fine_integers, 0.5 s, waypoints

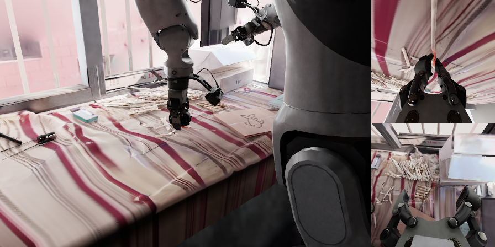R 459 -243 224, 82 13 -56, 14 -99 -3, 121. L 329 114 42, 0 0 -100, -59 81 0, 4. Camera -286 621 397, 69 -60 -40, -65 -76 1
45925,-24266,22430,-26903,-1635,-14342,12060,32931,11417,4156,-9697,29869,-55,429

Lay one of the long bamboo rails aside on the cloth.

45925,-24266,22430,-26903,-1635,-14342,12060,31878,11243,2440,-9537,29987,-55,0
